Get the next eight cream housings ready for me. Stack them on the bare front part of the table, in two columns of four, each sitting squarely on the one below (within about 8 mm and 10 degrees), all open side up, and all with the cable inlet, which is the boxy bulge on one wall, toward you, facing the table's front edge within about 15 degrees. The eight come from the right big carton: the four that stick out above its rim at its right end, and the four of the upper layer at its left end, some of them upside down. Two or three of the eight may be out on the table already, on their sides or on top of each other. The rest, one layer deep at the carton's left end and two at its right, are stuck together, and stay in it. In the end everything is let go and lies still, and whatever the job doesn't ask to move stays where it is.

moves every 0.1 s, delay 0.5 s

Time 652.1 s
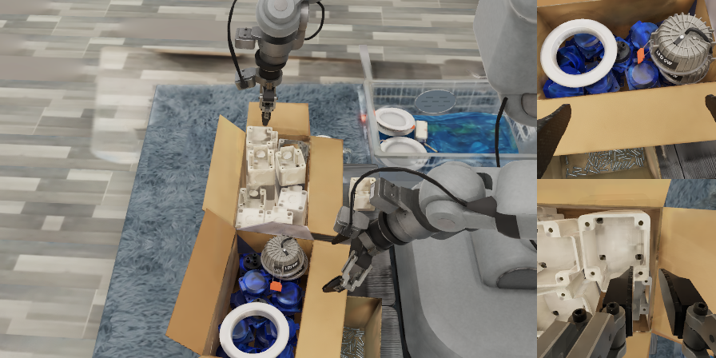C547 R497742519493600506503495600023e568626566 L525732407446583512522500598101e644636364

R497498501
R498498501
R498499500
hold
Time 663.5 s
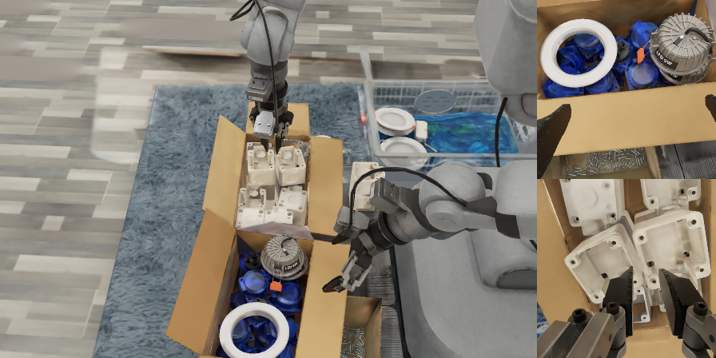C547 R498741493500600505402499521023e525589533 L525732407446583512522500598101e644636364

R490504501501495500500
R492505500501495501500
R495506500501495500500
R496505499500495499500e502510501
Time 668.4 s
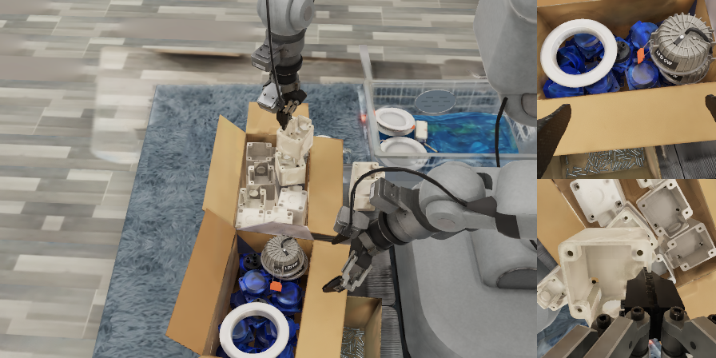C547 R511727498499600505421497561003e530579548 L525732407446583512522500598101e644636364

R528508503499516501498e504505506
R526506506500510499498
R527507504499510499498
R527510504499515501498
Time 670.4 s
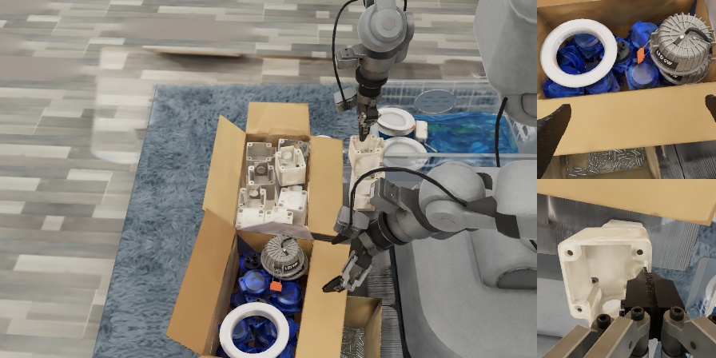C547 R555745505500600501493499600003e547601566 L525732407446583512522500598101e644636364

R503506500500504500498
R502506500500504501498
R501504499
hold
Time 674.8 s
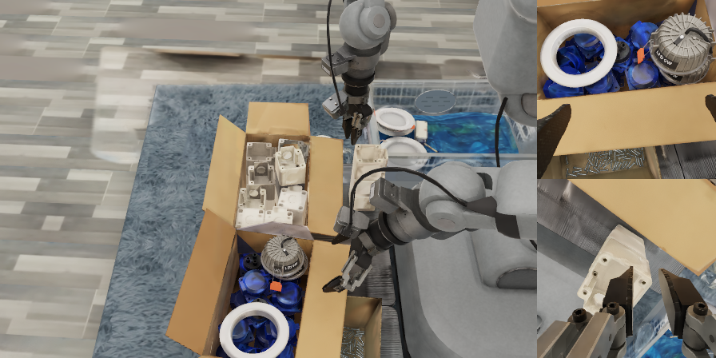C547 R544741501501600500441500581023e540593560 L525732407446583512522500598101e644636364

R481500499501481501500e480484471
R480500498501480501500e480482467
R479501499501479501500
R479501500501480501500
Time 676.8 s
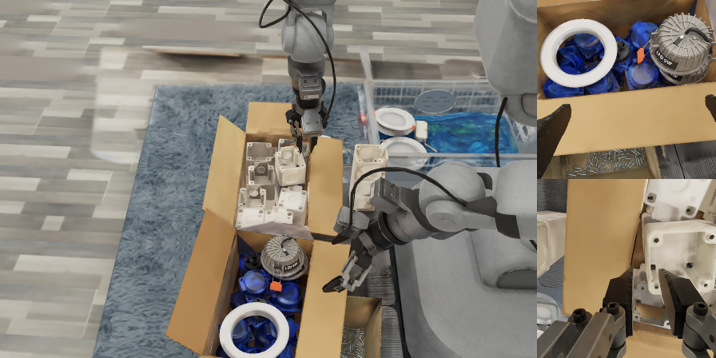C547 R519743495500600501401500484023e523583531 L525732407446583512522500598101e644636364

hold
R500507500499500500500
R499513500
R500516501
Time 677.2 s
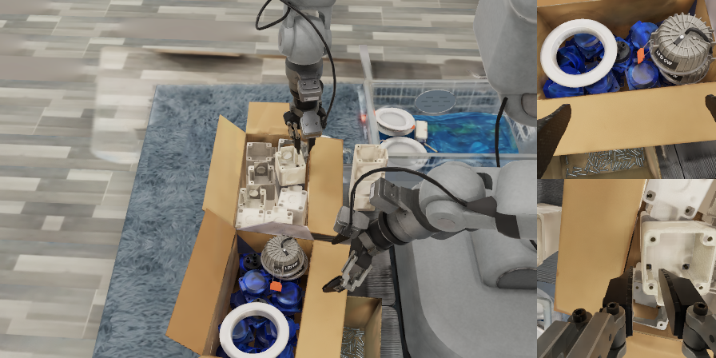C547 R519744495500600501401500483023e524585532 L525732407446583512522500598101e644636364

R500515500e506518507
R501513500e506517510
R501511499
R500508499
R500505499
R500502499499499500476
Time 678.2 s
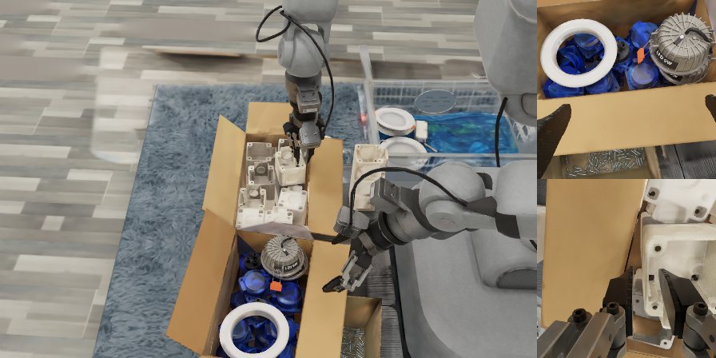C547 R519753495500600500401500483019e526593535 L525732407446583512522500598101e644636364

hold
R500494500
R500487500500501500498
R499484500500506500498
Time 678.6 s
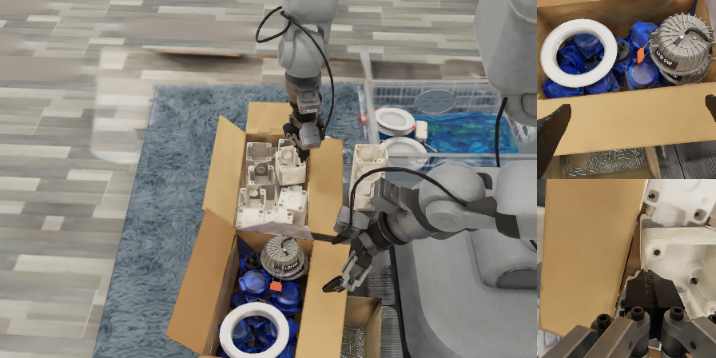C547 R519753495500600500402500483003e527594535 L525732407446583512522500598101e644636364

R498486500500510501498
R502485498499514501498
R505483497499517500498
R507482496499518500498
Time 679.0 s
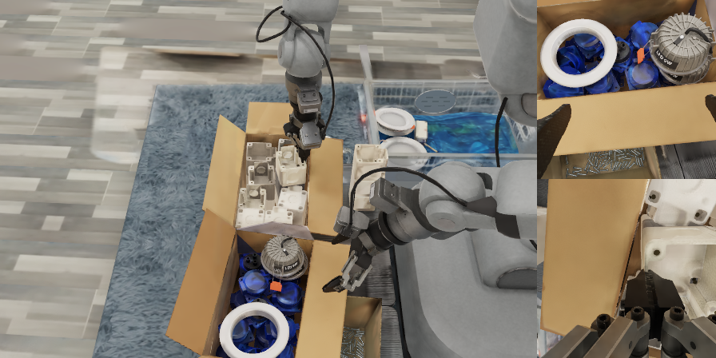C547 R519750495500600500401500484003e527593537 L525732407446583512522500598101e644636364

R508482494499519500498
R513484494499519500498e504492512
R515486494499519500498e503492508
R517487497500518500498
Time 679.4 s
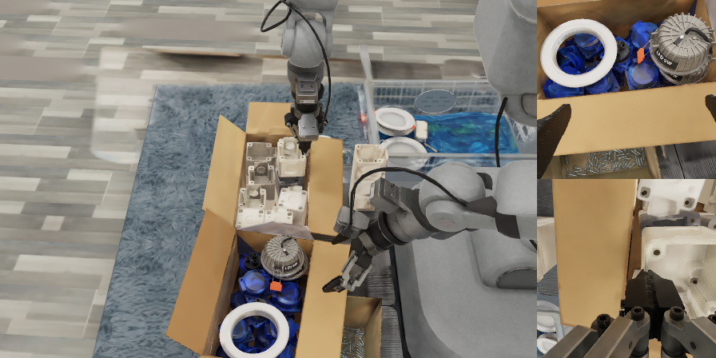C547 R520745496500600500400500503003e529590542 L525732407446583512522500598101e644636364

R517488498500518500498
R519490494499518499498e506499510
R520491493498519499498e502497505
R518492496499518500498
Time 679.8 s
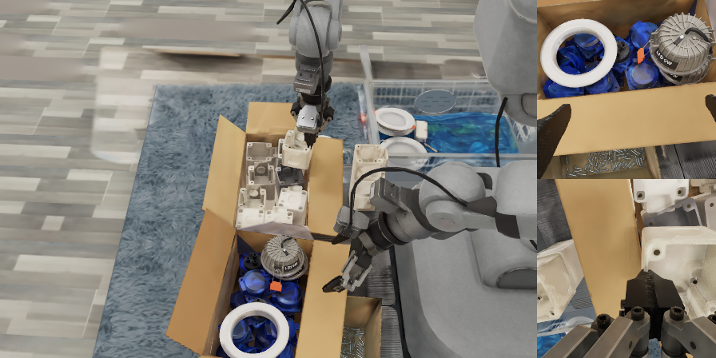C547 R524740494499600500405499531003e532589549 L525732407446583512522500598101e644636364

R519493498500518500498
R521494495499519500498
R521495493498519499498e506505507
R521496494499519499498e506506506
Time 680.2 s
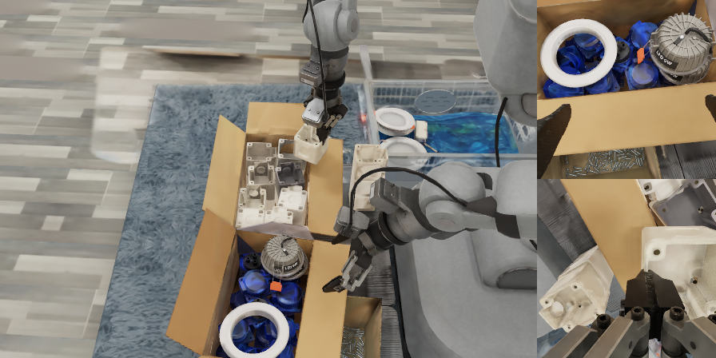C547 R531736494499600500417499556003e535589554 L525732407446583512522500598101e644636364

R519496496500518500498
R521497495499518500498
R521498494499518500498
R521499494499519499498
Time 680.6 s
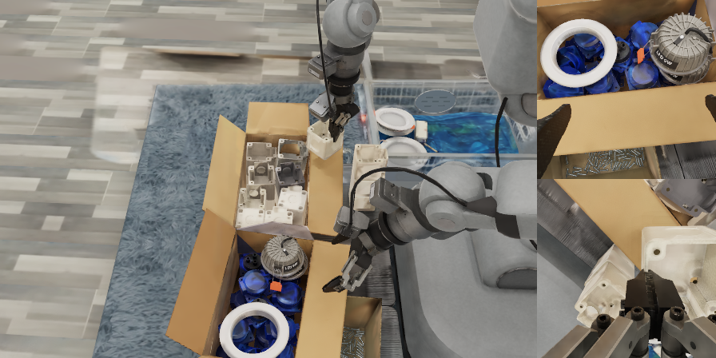C547 R539734493499600501440499580003e538592558 L525732407446583512522500598101e644636364

R521499494498519499498
R512499496499511500498e513512510
R511500496499509500498e512512508
R509500495499511500498
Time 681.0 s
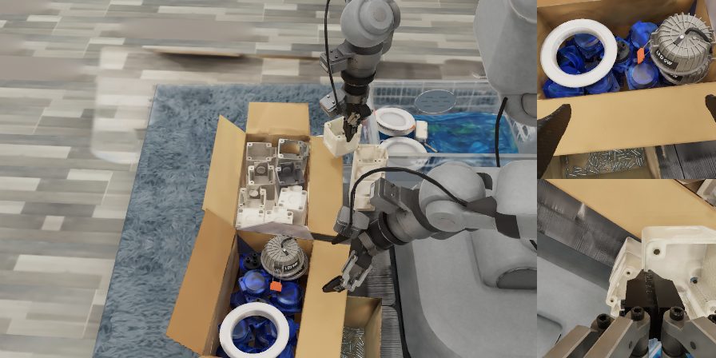C547 R545733493499600502460498592003e541595561 L525732407446583512522500598101e644636364

R512501497499511500498
R507500496499507500498
R506501497499506500498
R504502497499507500498
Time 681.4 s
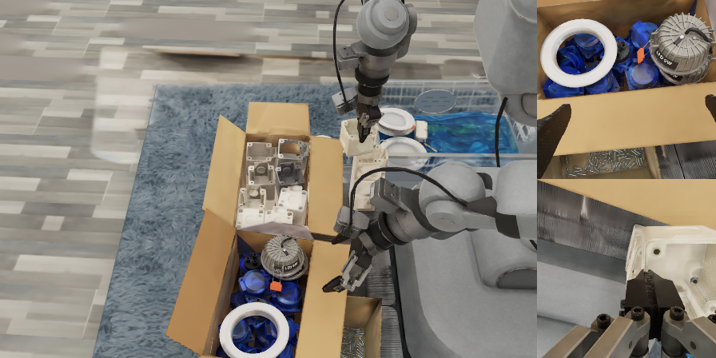C547 R551733492499600501479499598003e546600564 L525732407446583512522500598101e644636364

R506503498499508500498
R505504498500508500498
R505503498500507500498
R501501497499503500498
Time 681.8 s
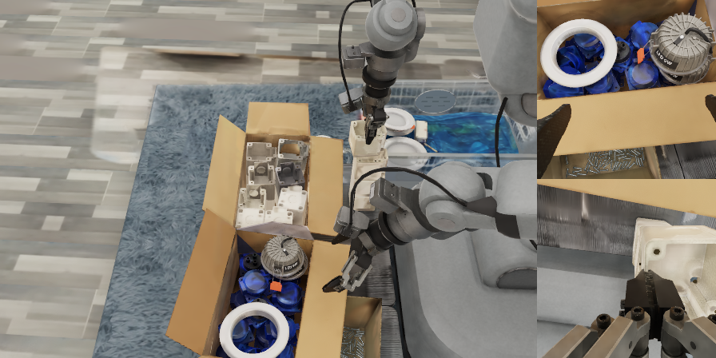C547 R555734492499600501493499600003e548604565 L525732407446583512522500598101e644636364

R499500498
R498499498
R498499499
R498499498
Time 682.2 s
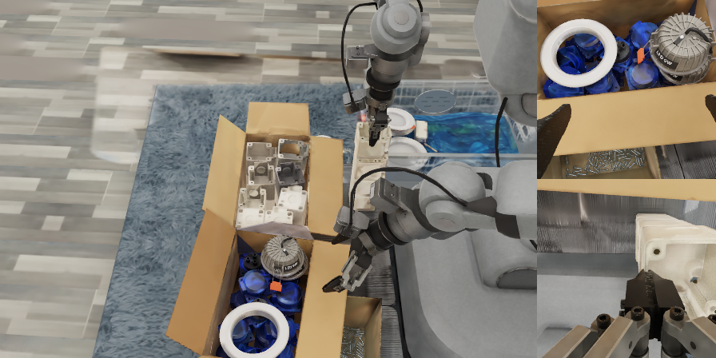C547 R557736492500600501503499600003e550606566 L525732407446583512522500598101e644636364

R498499498
R499499498
hold
hold
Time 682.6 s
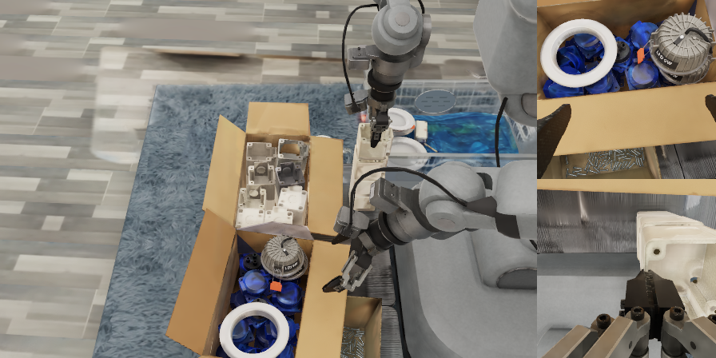C547 R557736491500600501503499600003e550606566 L525732407446583512522500598101e644636364

R499503500
R499506500500501501497
R499507501
R500506499
R499504500
R499502500
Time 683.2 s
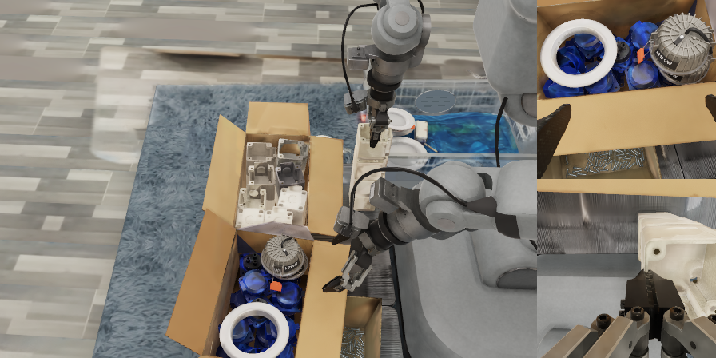C547 R557736491500600500503500600003e550607566 L525732407446583512522500598101e644636364

R499501500500500500522
R500501500500500500522
R500501500500500500518
R500500500500500500505
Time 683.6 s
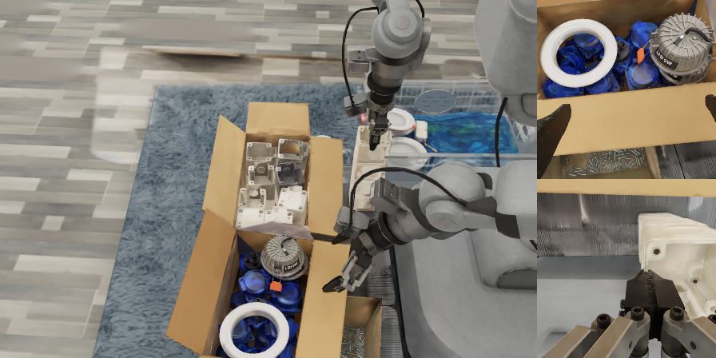C547 R557738491499600500504500600003e551608565 L525732407446583512522500598101e644636364

hold
hold
hold
hold
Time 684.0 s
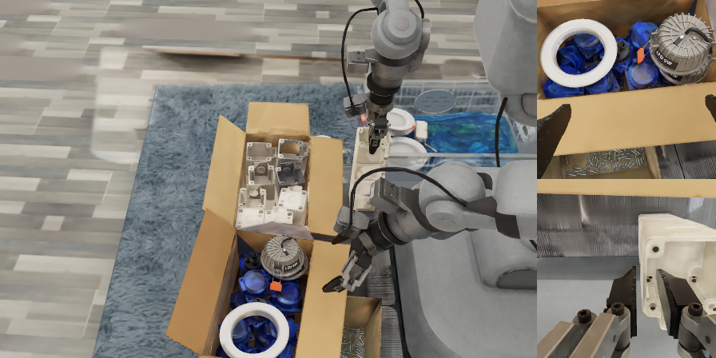C547 R557738491499600500504500600023e551608565 L525732407446583512522500598101e644636364

hold
R500493500
R500485500
R499479500500499500500
R498478499
R487484497499491501500e499489505
R476492495498483502500e495489501
R467499494498482503500
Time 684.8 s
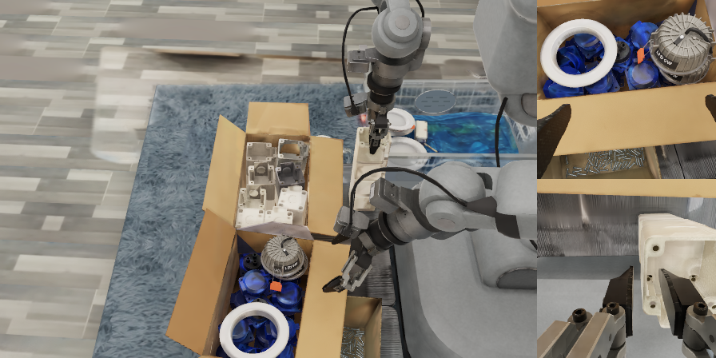C547 R557736491499600500504500600023e551607566 L525732407446583512522500598101e644636364

R466504495499482503500
R467507497499481503500
R467508498499481502500
R468509498500482502500
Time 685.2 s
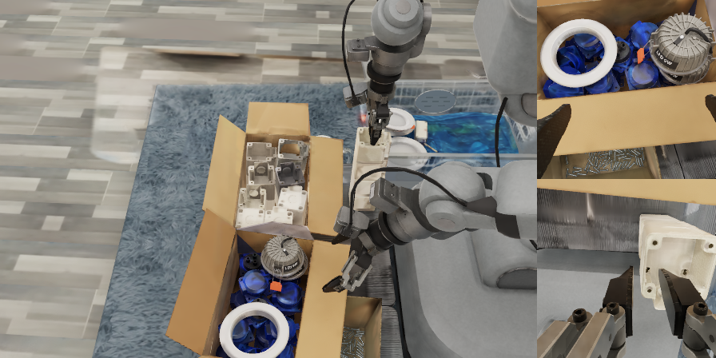C547 R553730490499600498490501600023e549602567 L525732407446583512522500598101e644636364

R467509498500482503500e491497490
R468510498499481503500e491497490
R468510497499482502500
R468510498499482502500
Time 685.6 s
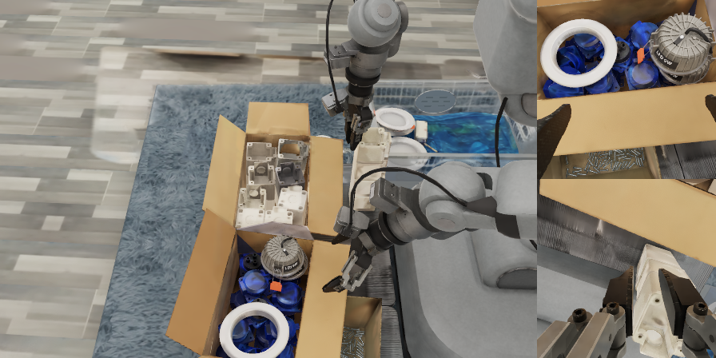C547 R541732487497600495463504593023e545599564 L525732407446583512522500598101e644636364

R468511499499482503500
R468512500500482503500
R469512499500482502500e479489470
R468512499500482502500e479488468
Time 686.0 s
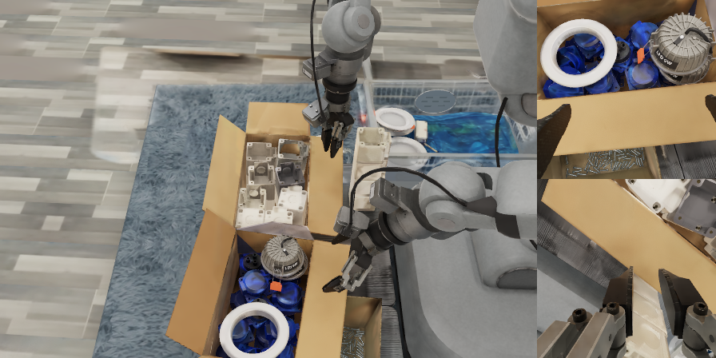C547 R528736484496599490436505577023e539597558 L525732407446583512522500598101e644636364

R466512501500481503500
R467513501500481503500
R468513500500482503500
R478508501500490502500
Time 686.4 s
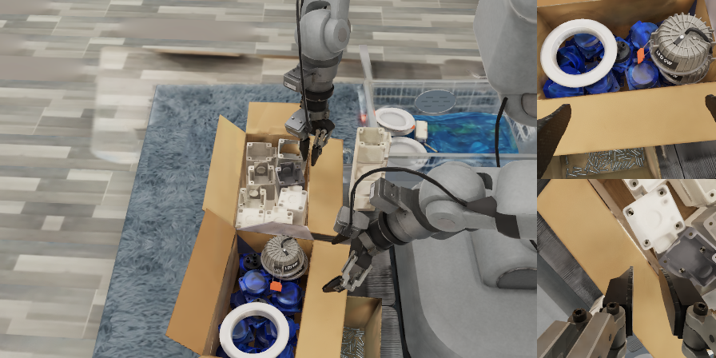C547 R517741481496599486418505557023e533594549 L525732407446583512522500598101e644636364

R482508502500492502500
R486510500500490501500
R485510499500490501500
R488507501500493501500e502510498
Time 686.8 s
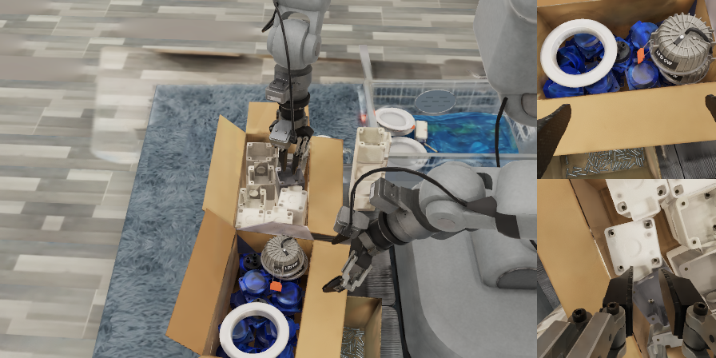C547 R507745479497599484406503535023e528593540 L525732407446583512522500598101e644636364

R491507502500494501500e504512503
R494507499500496501500
R494506498500496501500
R495506497499495500500
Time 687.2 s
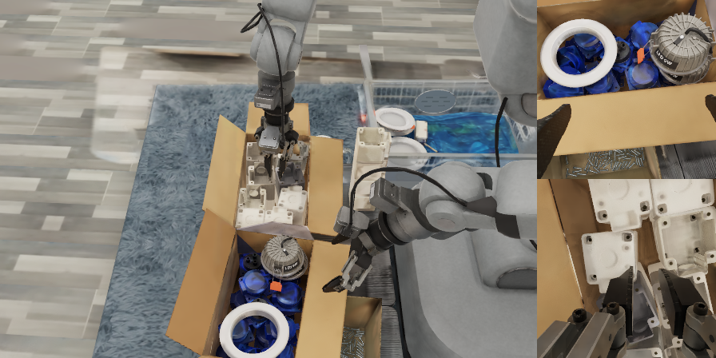C547 R501748478498598483402502522023e527595534 L525732407446583512522500598101e644636364

R495507500500495500500
R494507502500496501500e504511502
R497505500500497501500e505511505
R499502501
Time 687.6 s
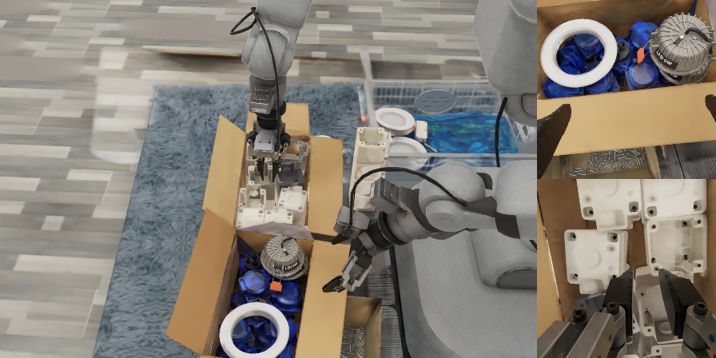C547 R498750478498598483401500514023e527598533 L525732407446583512522500598101e644636364

hold
hold
hold
R500508499
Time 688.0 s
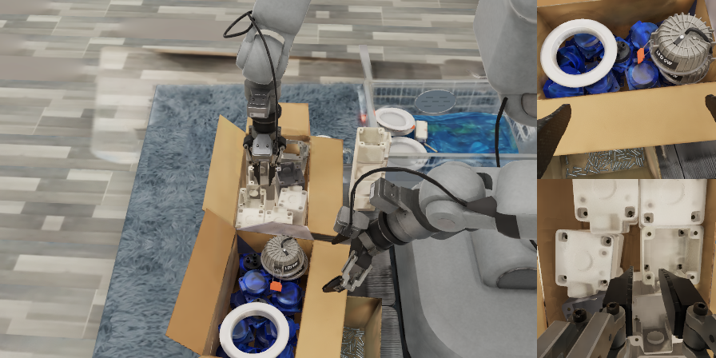C547 R496752478498598482400499508023e527600531 L525732407446583512522500598101e644636364

R500515497500499500500
R501521495
R501522497e509525494
R500522499e511526497
R500520497
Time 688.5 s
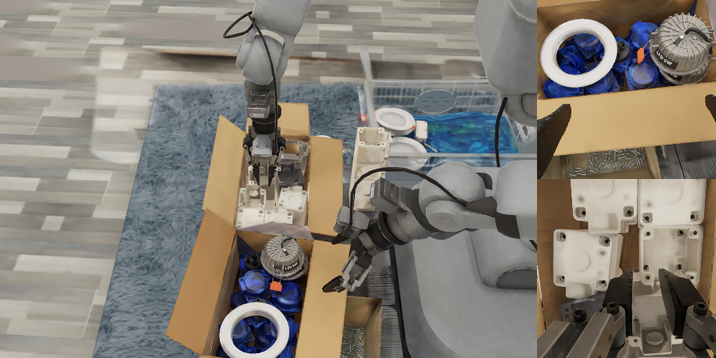C547 R496754478498598482400499508023e529604531 L525732407446583512522500598101e644636364

R499515496
R499512497
R499508498
R499506499e506510502
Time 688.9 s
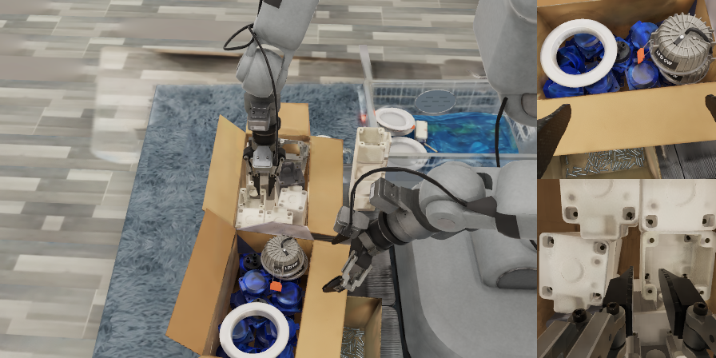C547 R496761476498598482400500506023e530610528 L525732407446583512522500598101e644636364

R500503499500500500476e505508504
R501501499499501500476
R500500500500500500485
hold
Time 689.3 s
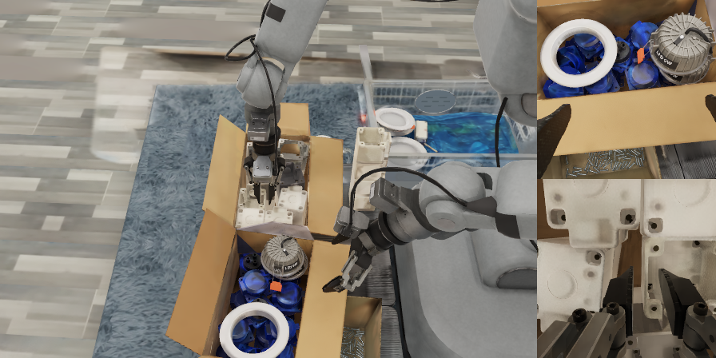C547 R496766475498598482400499507023e533616526 L525732407446583512522500598101e644636364

hold
hold
R501493499
R503485499
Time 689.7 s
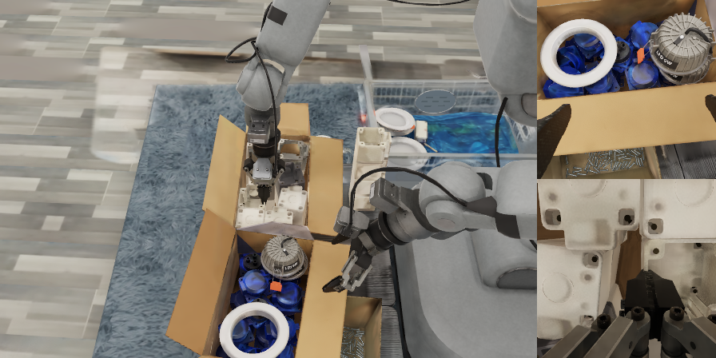C547 R496767475498598482400499507003e534617527 L525732407446583512522500598101e644636364

R502479498
R501478497
R502479495e500490518
R502479496e501491518
R503479495
R503479495
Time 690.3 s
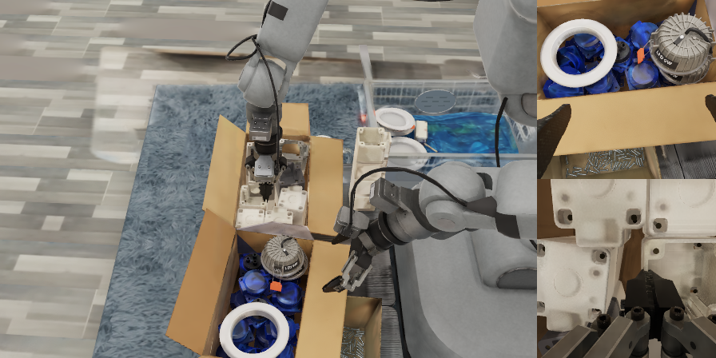C547 R497763476498598483400499507003e533614530 L525732407446583512522500598101e644636364

R505478495499504500498
R508478494499508500498
R517481490499513500498
R524484487499517500498
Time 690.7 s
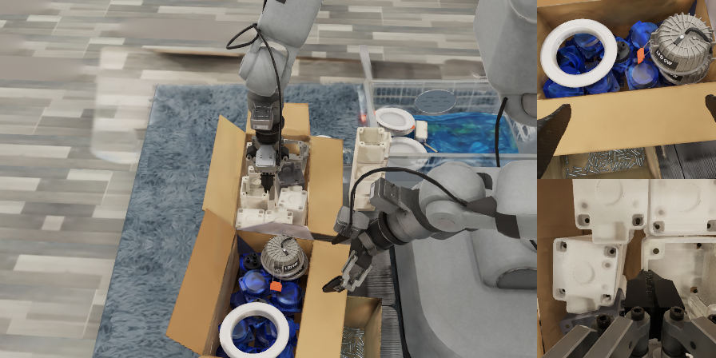C547 R498755475498598483400500507003e533610536 L525732407446583512522500598101e644636364

R532488485498518499498
R535490484498518499498e511507514
R534491484499519499498e509507510
R534492486499518499498
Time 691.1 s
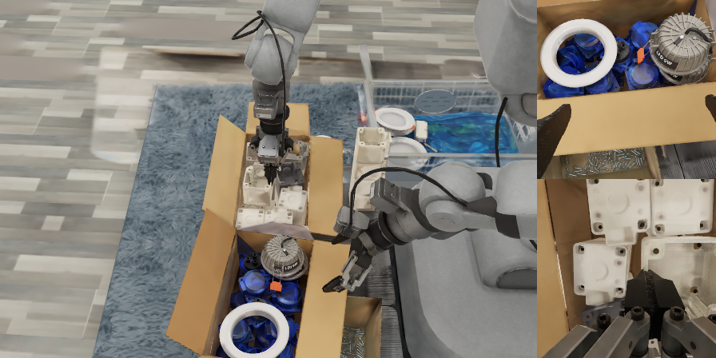C547 R500747474495598483402498519003e534607543 L525732407446583512522500598101e644636364

R534494487499518499498
R534495486499519498498e512515504
R534496483498519498498e507513499
R532497486499518500498
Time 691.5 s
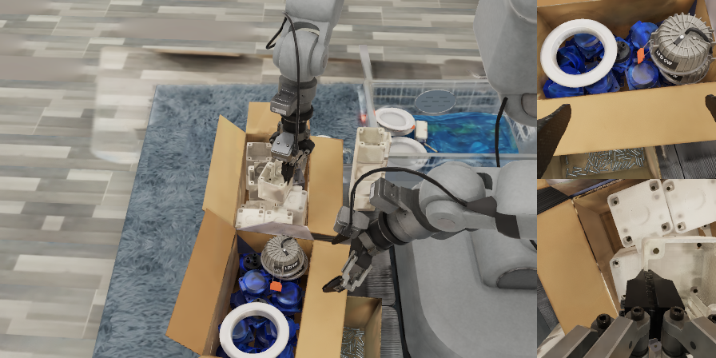C547 R513743469489598485413498549003e540611550 L525732407446583512522500598101e644636364

R535499487499518499498
R535498486499519499498e512519495
R533500487499519499497e512520493
R534501486499518499498
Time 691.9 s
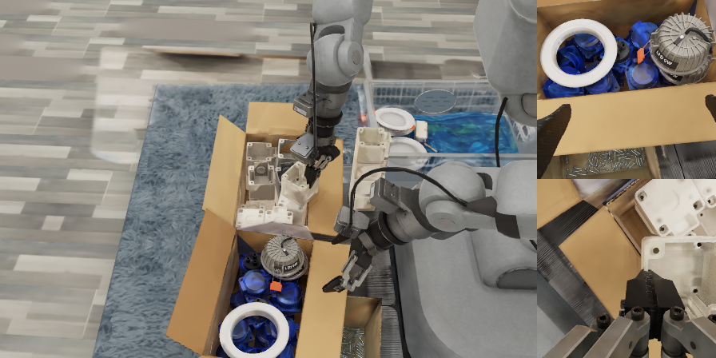C547 R524741465486598488430499571003e546617551 L525732407446583512522500598101e644636364

R534504487499519498498
R533505486499519499498
R532508487499519499498
R533511488499519498498
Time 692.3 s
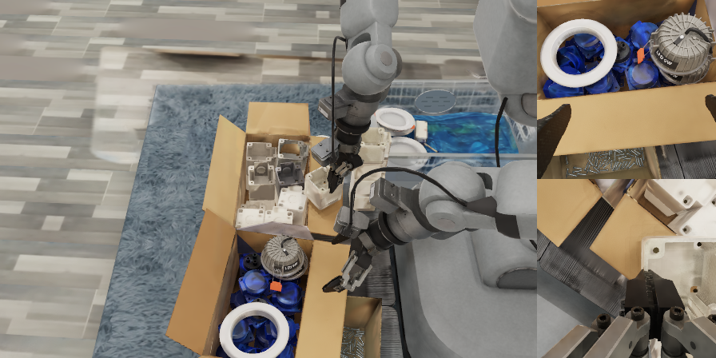C547 R534741461483598491449499586003e550624550 L525732407446583512522500598101e644636364

R527517491500519499498
R522523493500519499498e528527484
R513531497500513499498e525522486
R506536500501508499498
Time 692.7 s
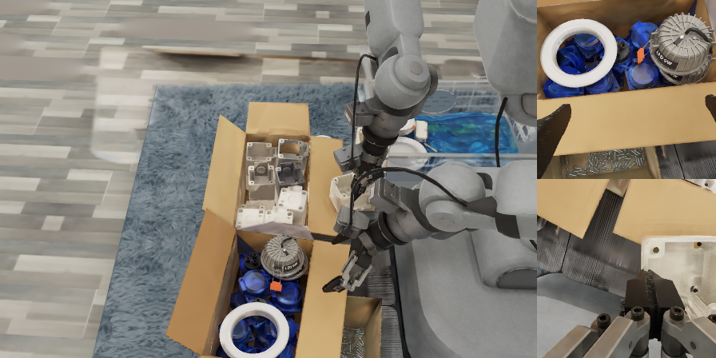C547 R548744456481598496479500598003e558636545 L525732407446583512522500598101e644636364

R500529503501505500498
R500529502
R499532502
R500531502e514511489
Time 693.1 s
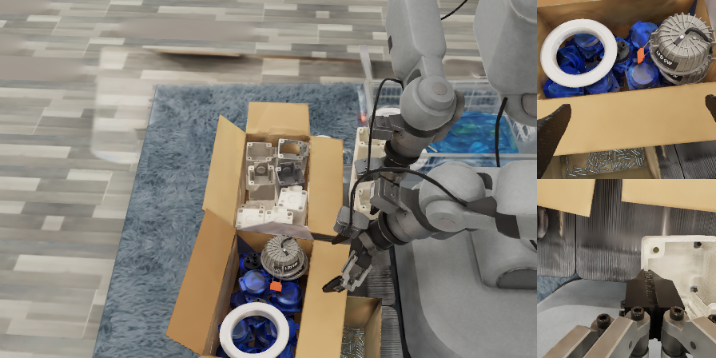C547 R555752453482598499499501600003e566643540 L525732407446583512522500598101e644636364

R501525503e514510491
R502515502
R500512501
R499512499
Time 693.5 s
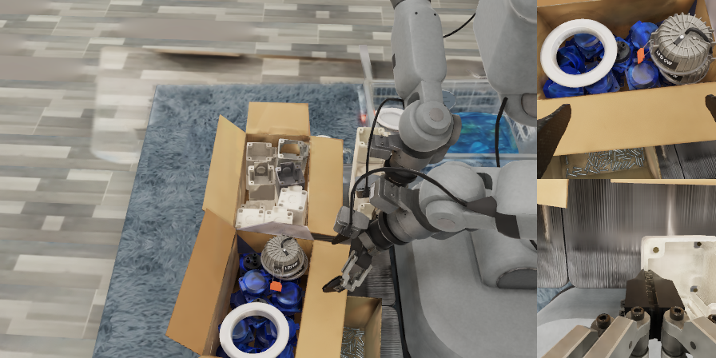C547 R554764453482598500503501600003e570648536 L525732407446583512522500598101e644636364

R501512500
R501510501
R501509501
R500508500
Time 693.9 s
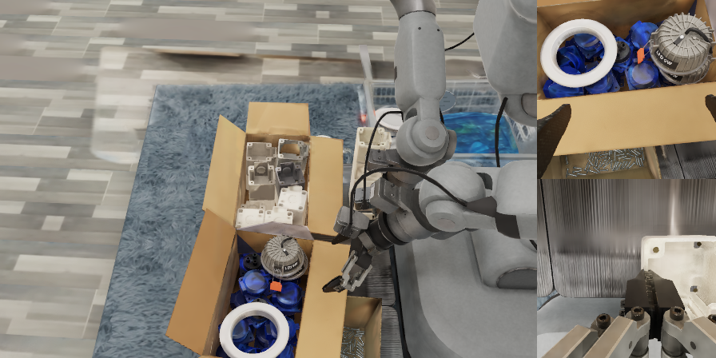C547 R555772453482598500503500600003e574650533 L525732407446583512522500598101e644636364

R501508500e509504497
R501508500e510505497
R502506500
hold
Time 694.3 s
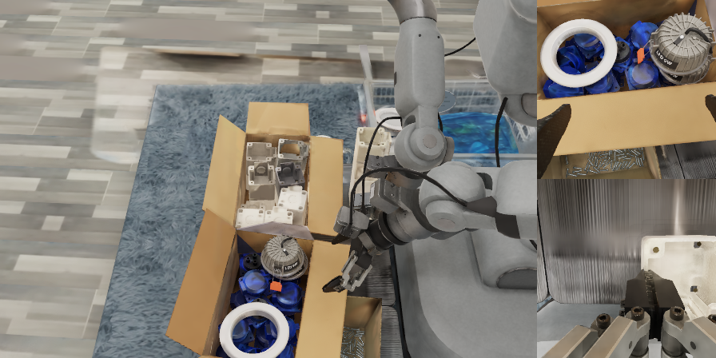C547 R555776453482598500504500600003e575651531 L525732407446583512522500598101e644636364

hold
hold
hold
hold
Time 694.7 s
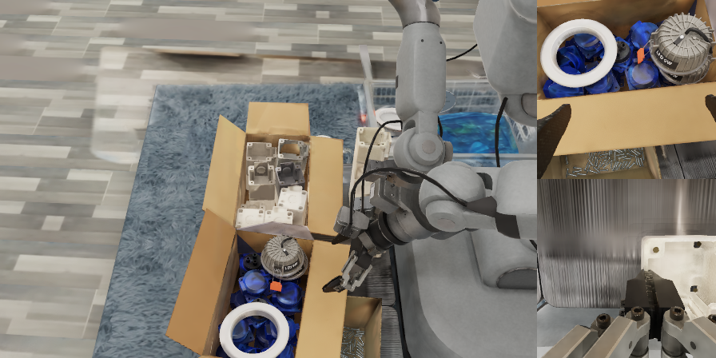C547 R555779454482598501503500600003e577652530 L525732407446583512522500598101e644636364

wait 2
R501503500
R501506500499501500498
R501506501
R500505502
R500503500
R500502500
R500501500500500500522
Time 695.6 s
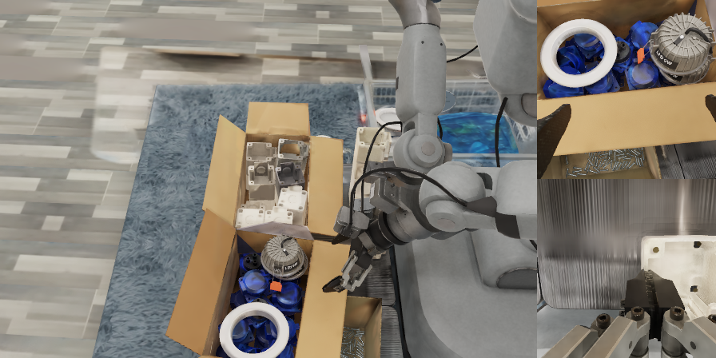C547 R555780453482598500503501600003e577653529 L525732407446583512522500598101e644636364

R499500501501500500522
R499500501501500500518
R500500501500500500505e504501500
Re505501501
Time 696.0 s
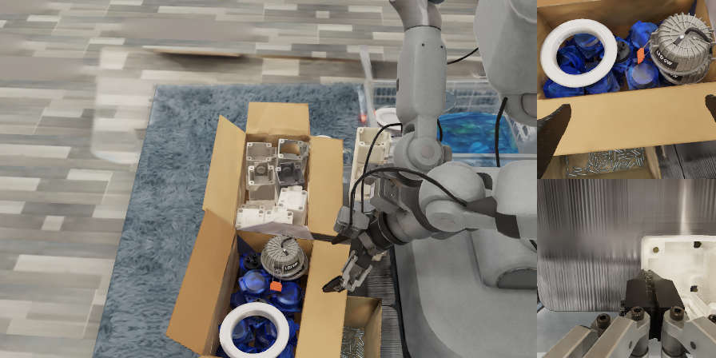C547 R555781453482598500504501600004e578653528 L525732407446583512522500598101e644636364

hold
hold
hold
hold
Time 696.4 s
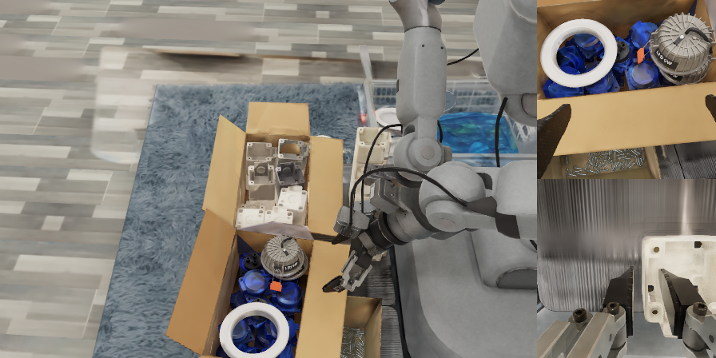C547 R555781453482598500504501600023e578653528 L525732407446583512522500598101e644636364

R500492499
R500485500
R498479499
R496478499
R493467500499502497500
R491457502499503494500e496492521
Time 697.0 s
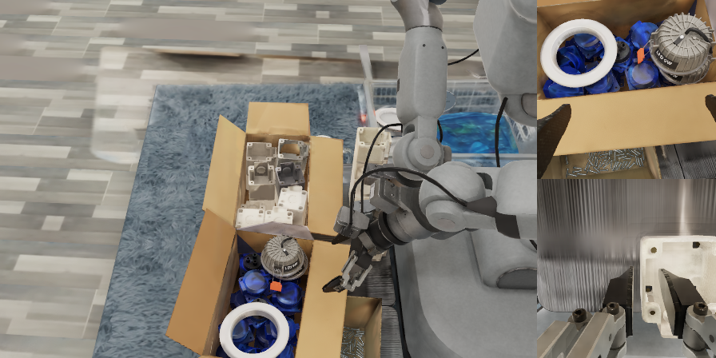C547 R555780454482598501504500600023e579653529 L525732407446583512522500598101e644636364

R471456509498503492540e491488523
R461462514497504489540
R453474520499505492532
R457483517500504493513
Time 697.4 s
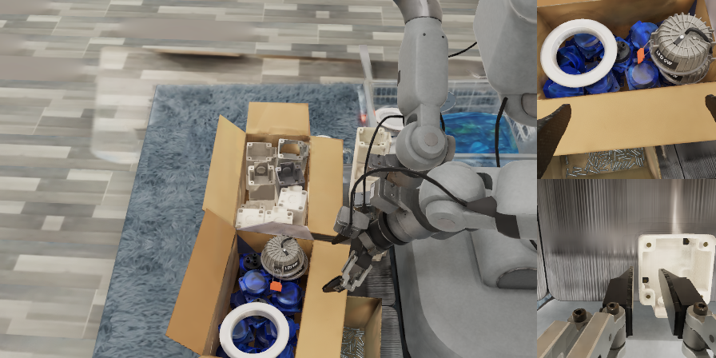C547 R556771454485599501505500600023e577651534 L525732407446583512522500598101e644636364

R467490515500503493500
R463493519500504494500
R464496520500504493500
R462497521500504494500
